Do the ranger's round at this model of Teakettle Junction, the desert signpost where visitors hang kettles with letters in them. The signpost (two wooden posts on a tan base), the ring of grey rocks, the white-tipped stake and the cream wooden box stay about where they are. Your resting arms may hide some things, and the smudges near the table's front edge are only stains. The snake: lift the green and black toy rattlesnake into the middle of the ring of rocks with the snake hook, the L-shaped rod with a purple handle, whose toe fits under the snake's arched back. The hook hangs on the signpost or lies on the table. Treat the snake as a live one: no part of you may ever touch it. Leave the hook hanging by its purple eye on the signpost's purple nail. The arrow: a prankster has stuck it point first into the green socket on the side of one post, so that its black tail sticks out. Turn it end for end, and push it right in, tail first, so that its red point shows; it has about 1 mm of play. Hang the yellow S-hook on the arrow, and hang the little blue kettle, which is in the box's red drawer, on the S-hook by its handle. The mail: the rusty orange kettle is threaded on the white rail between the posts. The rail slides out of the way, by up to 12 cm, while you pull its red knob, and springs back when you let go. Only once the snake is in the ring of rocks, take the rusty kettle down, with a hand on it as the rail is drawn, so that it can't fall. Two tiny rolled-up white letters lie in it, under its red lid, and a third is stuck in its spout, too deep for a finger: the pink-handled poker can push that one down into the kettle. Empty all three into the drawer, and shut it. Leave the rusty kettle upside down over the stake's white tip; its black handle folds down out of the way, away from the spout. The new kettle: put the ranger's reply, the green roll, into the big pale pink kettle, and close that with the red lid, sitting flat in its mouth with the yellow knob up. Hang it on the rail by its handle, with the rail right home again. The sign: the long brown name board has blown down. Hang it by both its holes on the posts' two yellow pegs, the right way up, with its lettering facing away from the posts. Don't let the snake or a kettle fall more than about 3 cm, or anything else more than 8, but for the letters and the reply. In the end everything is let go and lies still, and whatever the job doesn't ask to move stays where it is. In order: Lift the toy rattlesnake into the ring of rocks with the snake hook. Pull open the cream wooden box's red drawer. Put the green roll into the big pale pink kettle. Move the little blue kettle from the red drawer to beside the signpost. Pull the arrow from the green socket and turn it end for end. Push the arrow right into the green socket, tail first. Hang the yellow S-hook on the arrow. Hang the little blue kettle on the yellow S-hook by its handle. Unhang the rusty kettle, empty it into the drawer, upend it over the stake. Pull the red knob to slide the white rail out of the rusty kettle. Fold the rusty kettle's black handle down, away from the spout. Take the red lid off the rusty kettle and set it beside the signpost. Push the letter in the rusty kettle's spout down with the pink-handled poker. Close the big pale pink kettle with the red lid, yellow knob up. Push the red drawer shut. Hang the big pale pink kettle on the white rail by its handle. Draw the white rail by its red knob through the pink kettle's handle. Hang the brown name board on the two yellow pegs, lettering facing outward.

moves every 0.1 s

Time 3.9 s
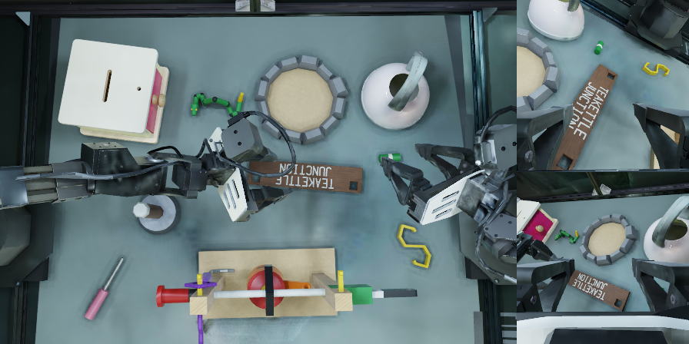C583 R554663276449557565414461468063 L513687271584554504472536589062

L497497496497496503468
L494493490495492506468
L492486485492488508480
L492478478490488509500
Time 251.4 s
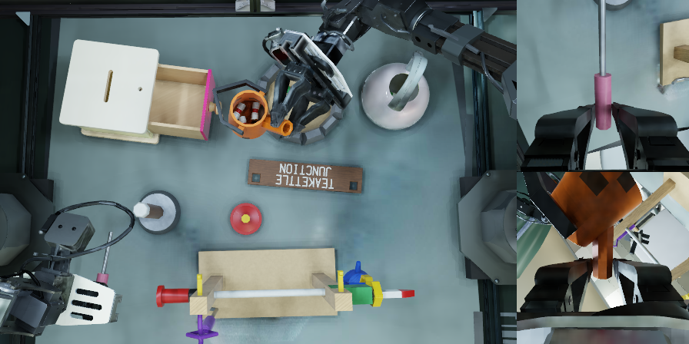C583 R509654282441504420444426538021 L439679224516598492403517516015

L480529489504509507490
L477533489505510507490
L473538486505512508490
L479529489504509507490
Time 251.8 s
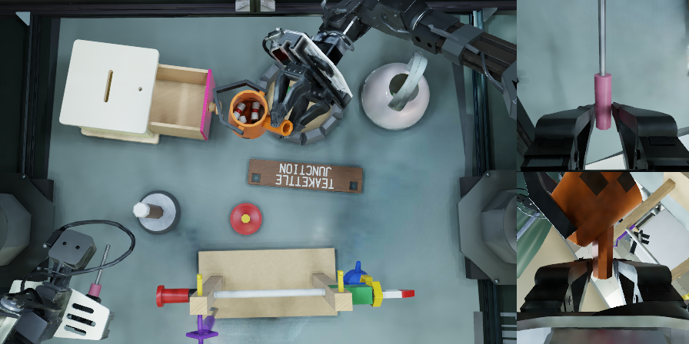C583 R509654282440504420444426538021 L432689218509599493405511530015

L481531492505510506490
L480536493505511507490
L479538492506513507490
L482535495505512507490
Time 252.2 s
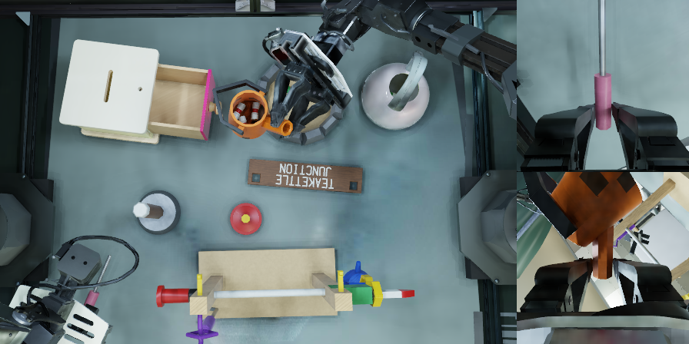C583 R509654282440504420444426538021 L427697215505600495409506540015

L487531498505510506490
L490524501504506505490
L492522502504503504490
L493520503503501503490
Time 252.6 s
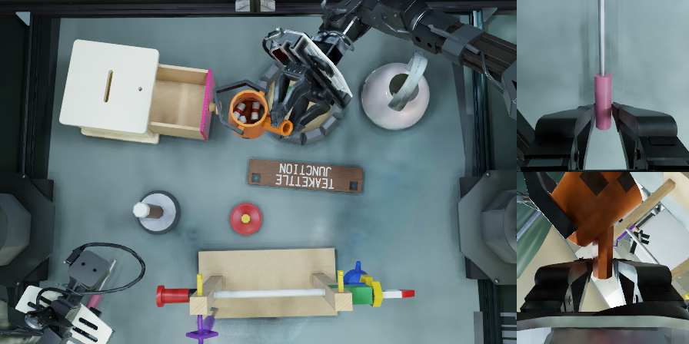C583 R509654282440504420444426538021 L425704214502600497412503547015

L493520503503501503490
L493516504503501503490
L493514504503501503490
L493514505503501503490
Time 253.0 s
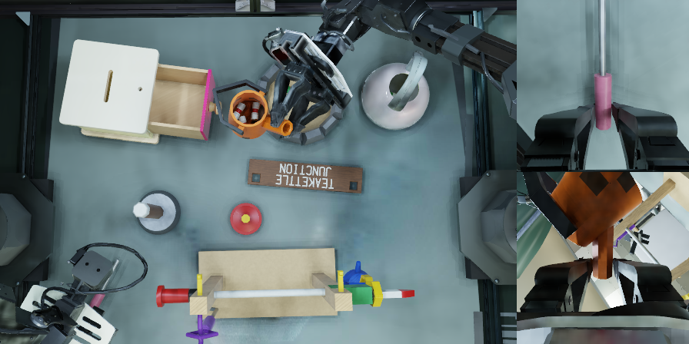C583 R509654282440504420444426538021 L426708214502600497412503548015

L493515504503501503490
L493516504503501503490
L493515505503501503490
L493512505503501503490
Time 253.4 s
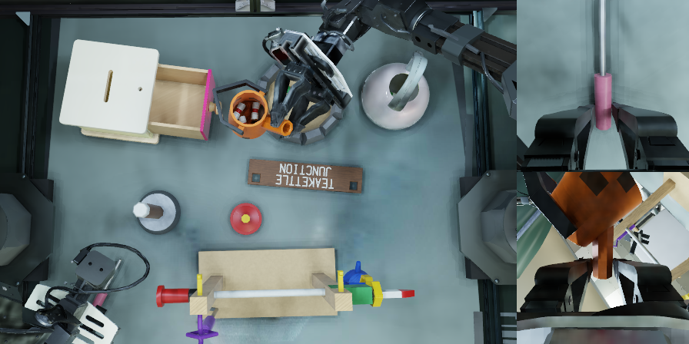C583 R509654282440504420444426538021 L426710213502600497412503548015

L492509505503501503490
L492508505503501503490
L493507504503501503490
L493507504503501503490
L493507504503501503490
L493506504503501503490
L493507504503501503490
L493507505503501503490
L493507504503501503490
L493506504503501503490
L493506504503501503490
L493506504503501503490
L494506504502501502490
L493506504502501502490
R493500501496504497490 L493506504502501502520
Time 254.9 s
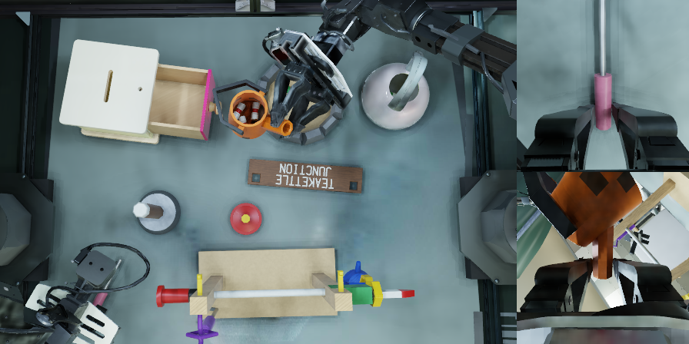C583 R509654282440504420444426538021 L426711214502600497412503548016

R486500502493508495490 L494506503502501502520
R478500503488513493490 L494505503502500502517
R474500502486515492490 L493506505503501503500
R472500502485516492490 L492497504503501503500
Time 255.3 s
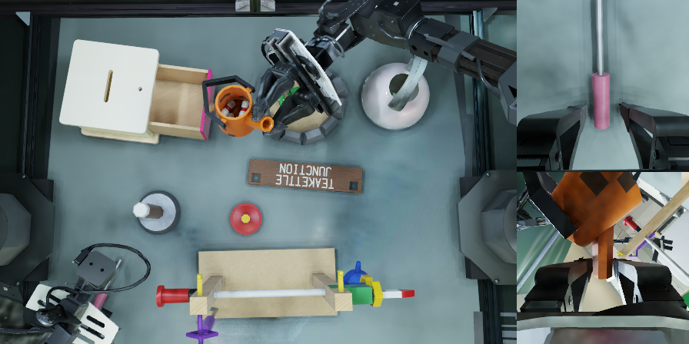C583 R502654284431500428445435553021 L426711213503600497412504548033

R472500503485517492490 L492488505503500503500
R473499504484517492490 L494479504502500502500
R473499504484516491490 L498474501
R473499504484516491490 L501474499
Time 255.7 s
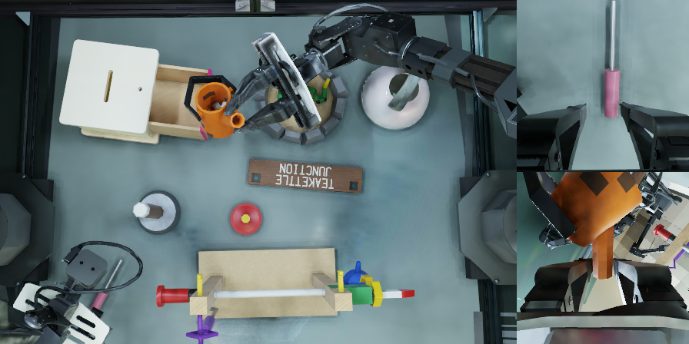C583 R492654286417495444453451573021 L423705215500600499413500549034

R474500503484516491490 L501475499
R474501503484516491490 L501484499
R475501504484516491490 L502492499
R475501504484517491490 L502498498
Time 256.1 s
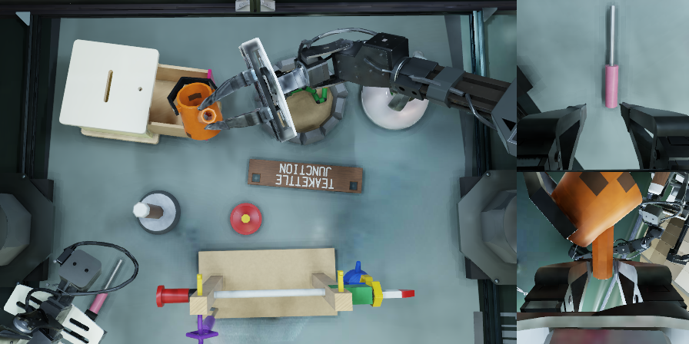C583 R482654288408495462465471589021 L423699215500600499413500549034

R475500505484517492490 L502499498
R476500504484516492490 L502499498
R477502503484515491490 L502499498
R479502504484516491490 L502499498
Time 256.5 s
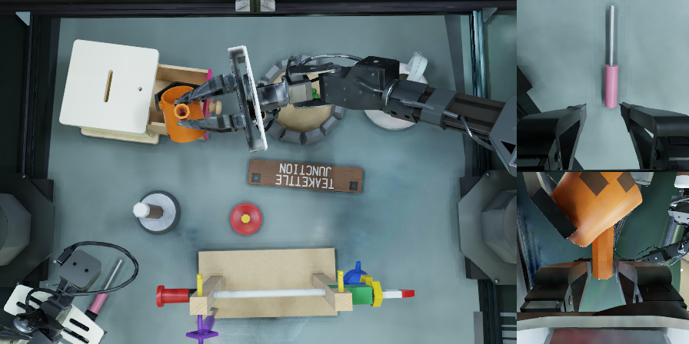C583 R472654290401500485485493599021 L423699215500600499413500549034

R480501503484516491490 L502500499
R484498505484515493490 L502499498
R487496506484514493490 L502499498
R493494510482508496490 L502499498
